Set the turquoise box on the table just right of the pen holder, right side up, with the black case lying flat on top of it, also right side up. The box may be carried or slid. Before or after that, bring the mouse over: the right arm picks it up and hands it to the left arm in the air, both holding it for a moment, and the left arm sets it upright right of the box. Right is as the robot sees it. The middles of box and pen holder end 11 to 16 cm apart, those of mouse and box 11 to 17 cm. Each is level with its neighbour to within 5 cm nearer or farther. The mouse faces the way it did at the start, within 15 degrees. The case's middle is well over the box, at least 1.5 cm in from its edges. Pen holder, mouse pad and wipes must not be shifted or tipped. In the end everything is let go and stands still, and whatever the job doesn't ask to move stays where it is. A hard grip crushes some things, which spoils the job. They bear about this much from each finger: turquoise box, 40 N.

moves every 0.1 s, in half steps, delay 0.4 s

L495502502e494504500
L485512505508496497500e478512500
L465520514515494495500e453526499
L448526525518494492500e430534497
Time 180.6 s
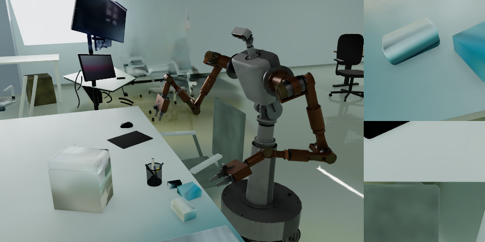C520 R457689790470595490465499594084e527683824 L540690575413537467477528593084e684676618

L435528535521492489500e411540498
L425526544524492488500e392540498
L419518555525492486500e379536497
L415508562523494485500e368530497
L418498565522496483500e364522498
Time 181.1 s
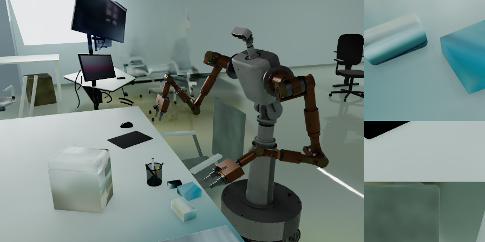C520 R457689790470595490465499594084e527683824 L530695581417547469474518595084e670682617

L425486568520496482500e361512499
L435478565515496484500e371502502
L446470559510496485500e379494503
L458466548508496484500e392488502
L466466539507496488500e409486502
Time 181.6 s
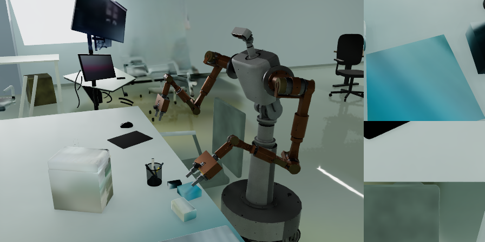C520 R457689790470595490465499594084e527683824 L509698597428565476471503596084e637688616

L477472528503498493500e437488504
L487484517501500496500e464492504
L498494506e487498501
L501500503
hold
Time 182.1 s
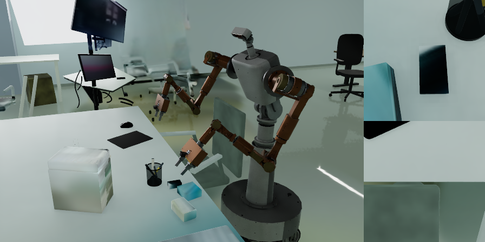C520 R457689790470595490465499594084e527683824 L498690609437575478468501595084e612687616

hold
hold
L502512501501498498470
L502522501500498500470
L502526501502500501489e517502472
L502528501e513500464
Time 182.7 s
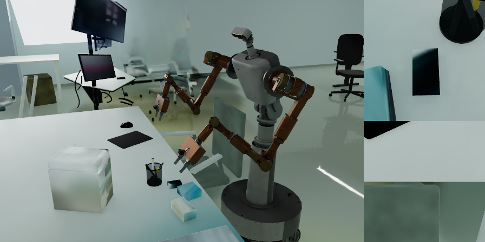C520 R457689790470595490465499594084e527683824 L497690610438576479468501595084e609686616

L503526499
L503526499
L502526501
L502526501e510500478
L502528501500498500500e509498476
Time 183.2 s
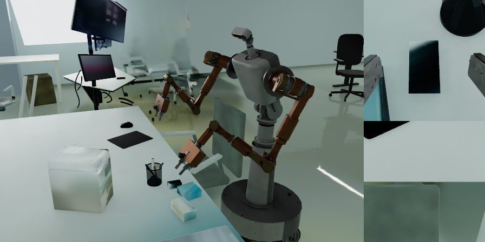C520 R457689790470595490465499594084e527683824 L498696610439576479467500594055e612687612

L500528500
L498526499
L496524499
L493524497
L491524496e497498484
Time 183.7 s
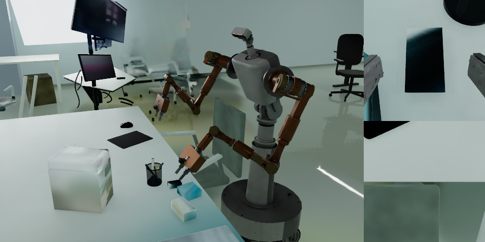C520 R457689790470595490465499594084e527683824 L498704611439576478466500594055e615687609

L489524496e496496481
L489522494
L489520496
L489520496
L494512498500500500476
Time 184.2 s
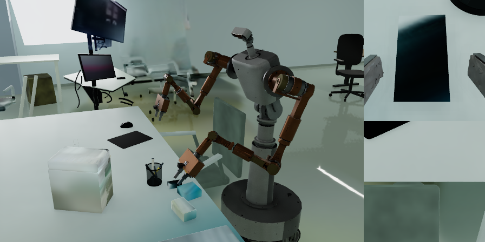C520 R457689790470595490465499594084e527683824 L496711610439576478466500594055e616687607

L500502500500500500476
L502500501500500500492
L502502501500498500495
L500500500500498500495
L500500500500500500495
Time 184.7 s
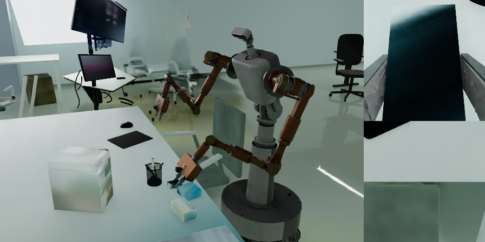C520 R457689790470595490465499594084e527683824 L494714609439576478467500594036e616687606

L510468491500500500505
L520434480
L524416475
L525406473
L525410473
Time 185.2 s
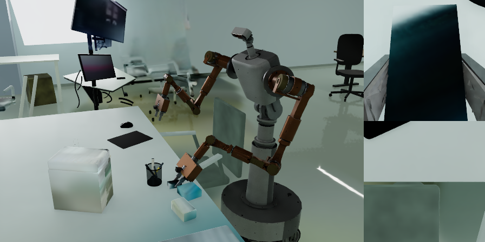C520 R457689790470595490465499594084e527683824 L495712609439577478467500594036e615686605

L524416475
L514452486
L501490496
hold
hold
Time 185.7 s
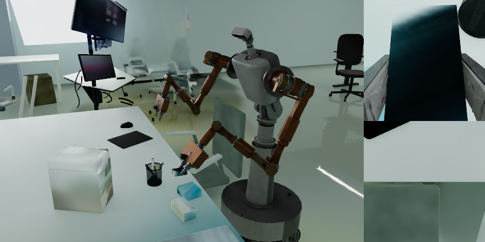C520 R457689790470595490465499594084e527683824 L502689602439576478466500594036e612685602

hold
L500506494500504500500e508498484
L502522484497516501500e533492442
L511540472496528500500e562482399
L525552467498536499500e582468375
L538552467501536498500e587454371
L544546474501528496500e575450392
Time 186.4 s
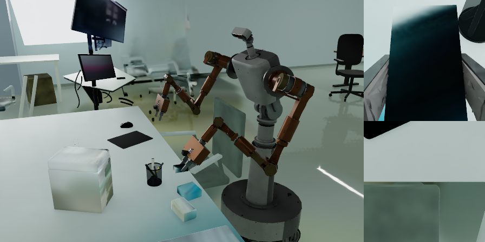C520 R457689790470595490465499594084e527683824 L502689601437576481472500596036e614683594

L534528479499516497500e548464430
L515510489e521484474
L503504497
hold
hold
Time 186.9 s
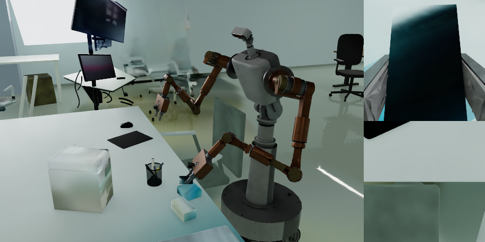C520 R457689790470595490465499594084e527683824 L510701593436577498498501600036e630675569

hold
L495506502
L492514505
L491516507
L492514505
L494514504
L495514502
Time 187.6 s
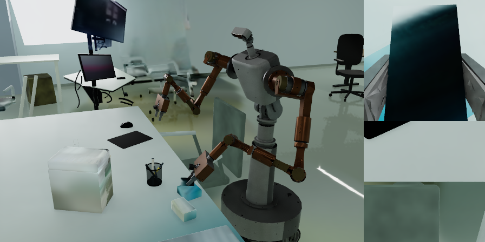C520 R457689790470595490465499594084e527683824 L510702594436577499499501600036e632674567

L497508501503500499521
L500502500500500500521
L501500498500500500506
hold
hold
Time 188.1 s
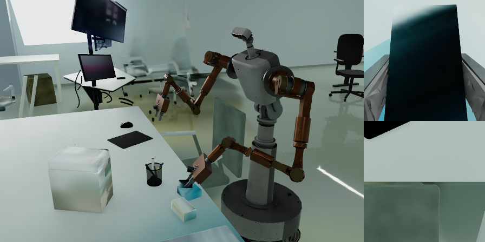C520 R457689790470595490465499594084e527683824 L508705595436577499499500600050e631675569

hold
L500478500500500500527
L500458500500500500527
L497448501500500500508
L498446499
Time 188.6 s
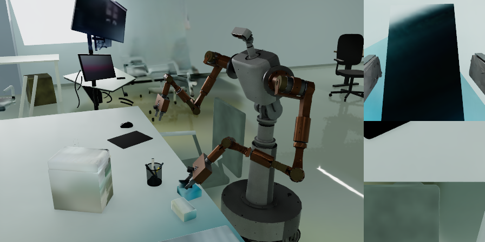C520 R457689790470595490465499594084e527683824 L508705595436577500499500600057e630674568

L498468499
L500492500
hold
hold
L500498500500502500500e500492489
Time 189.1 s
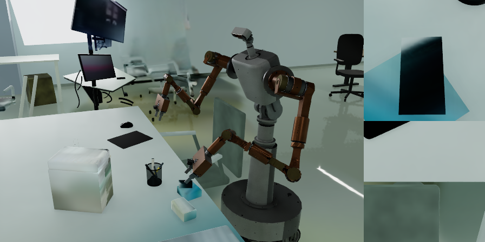C520 R457689790470595490465499594084e527683824 L507693596435576500500500600084e626673566

L504496501498508499500e499472457
L512496502497516497500e499442423
L526502499497520492500e502414398
L541510483496518488500e506394389
L557520473496516483500e512384395
L564524466498510482500e515390414
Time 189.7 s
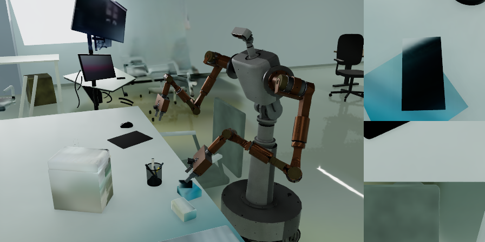C520 R457689790470595490465499594084e527683824 L509694596437578503505501600084e626665558

L558520460497504484500e516406435
L540514474500502489500e510442463
L514504486e506476485
L504500495
hold
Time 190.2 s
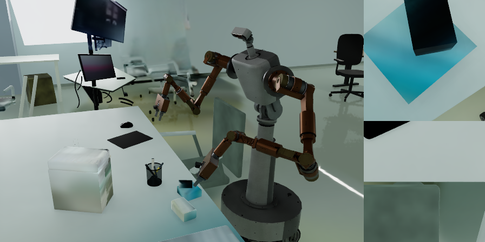C520 R457689790470595490465499594084e527683824 L523699590449586508517501599084e628643536

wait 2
L500512500
L496522499
L494524498
L496526500501502498500
L497526501
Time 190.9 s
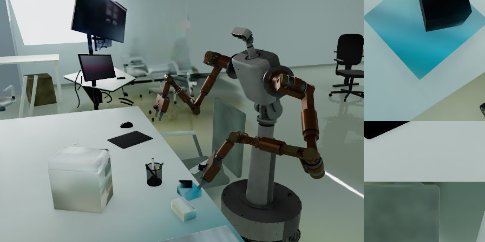C520 R457689790470595490465499594084e527683824 L525700589450586509518500598084e629637533

L498524499
L498524499
L500526500e507520511
L500526500e508520514
L501526503
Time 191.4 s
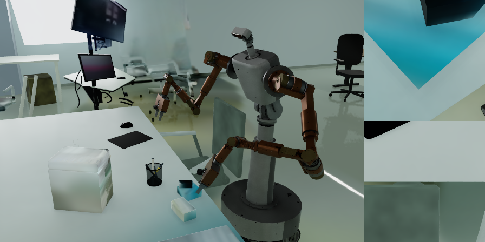C520 R457689790470595490465499594084e527683824 L524706589451587509518500598084e629640534

L495520507
L488514510
L484506515
L482500519
L482500519
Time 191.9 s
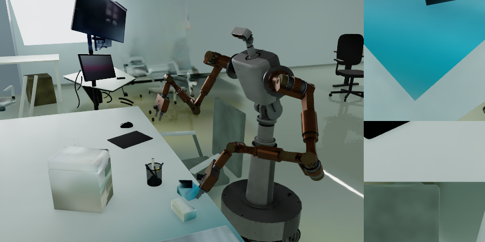C520 R457689790470595490465499594084e527683824 L523713589451587509518500598084e629644537

L481500521
L481500521
L481498521
L481498521
L485500518
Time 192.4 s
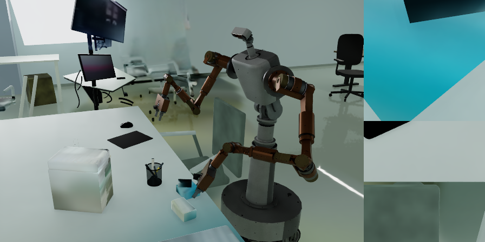C520 R457689790470595490465499594084e527683824 L519714594451587510519500598084e625648540

L487500518e487520518
L487500523500498500500e483522521
L486500525
L484498524
L486500525
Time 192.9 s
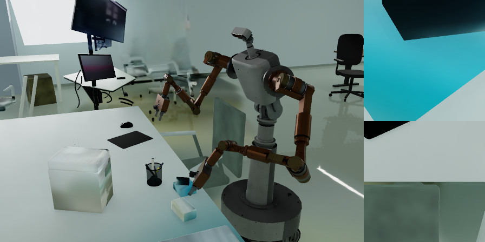C520 R457689790470595490465499594084e527683824 L514714599451587510519500598084e619651544

L488500519
L490500520500498500500
L489500524
L488500525
L488498525
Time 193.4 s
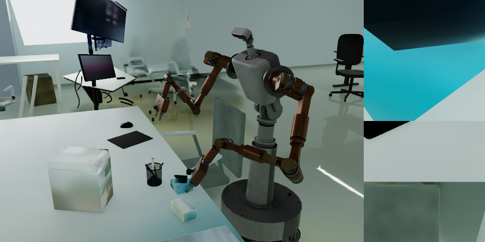C520 R457689790470595490465499594084e527683824 L511714605451587509518500598084e614656548

L488498525500498500500
L490500520
L492500522
L490500526500498500500
L490500526
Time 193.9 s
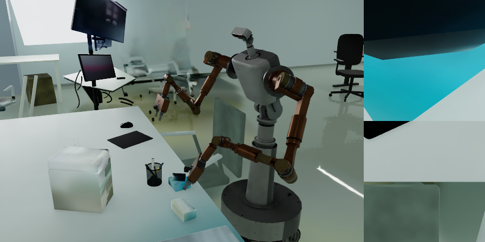C520 R457689790470595490465499594084e527683824 L507714612451587508516500599084e609659553

L490500526
L490500526500498500500
L492500521
L494500521
L491500524500496500500
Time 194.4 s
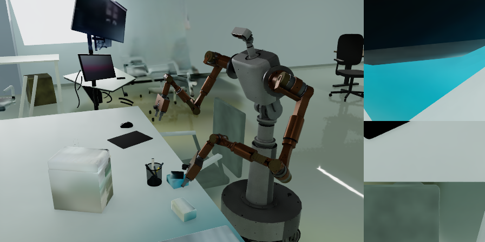C520 R457689790470595490465499594084e527683824 L505714618451587508515500599084e605661558

L490500526
L489498528
L490500526500498500500
L492500521
L492500521500498500500
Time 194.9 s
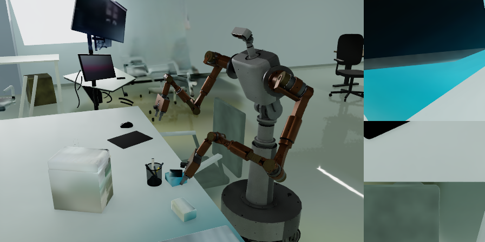C520 R457689790470595490465499594084e527683824 L503714625450587506513500599084e600664563

L489500524500496500500
L488500525
L488500525500496500500
L486498525
L490498522
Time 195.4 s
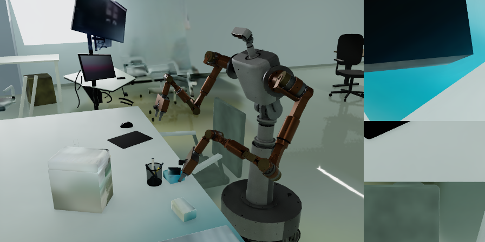C520 R457689790470595490465499594084e527683824 L500714631450587505510500599084e596666569

L488500519500496500500
L486500520
L484500524500496500500
L483500523
L484498524500496500500
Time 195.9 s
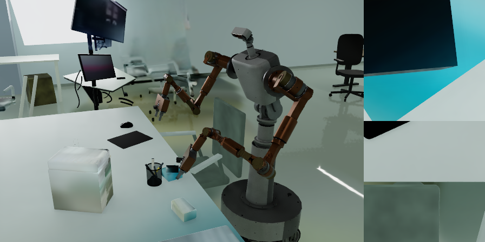C520 R457689790470595490465499594084e527683824 L497714637450587503507500600084e591667575

L487498517
L485500516500496500500
L481500516500494500500
L478500519
L478500519502496501500
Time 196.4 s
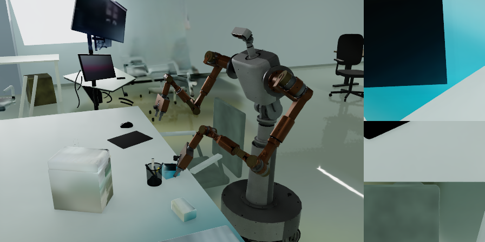C520 R457689790470595490465499594084e527683824 L493714643450587502504500600084e586668582

L478498517502494501500
L484498515
L482500513500496500500
L477500510500494500500
L474498512500494500500
